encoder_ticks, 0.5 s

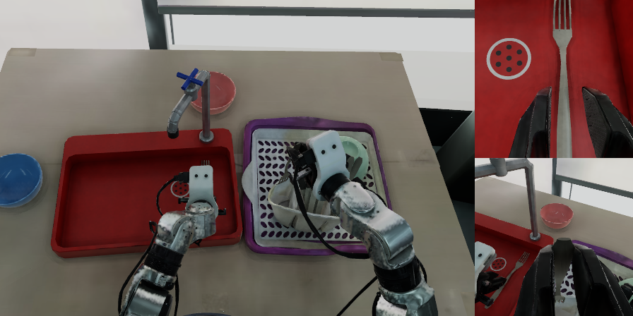R joints -65 -63 8 -4 79 63 -4, 398 -143 291, 85 43 -30, 46 -89 5, 14. L joints -64 1 -8 33 -50 58 50, 423 18 52, 67 -3 -74, 0 -100 5, 24. Camera 12 2 885, 52 -6 -85, -3 -100 6
1313,1329,2138,2006,2949,2765,2007,14,1323,2060,1956,2425,1480,2709,2617,24

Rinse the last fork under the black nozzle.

1279,1319,2150,2053,2957,2804,1996,0,1305,2053,1942,2448,1495,2701,2629,24
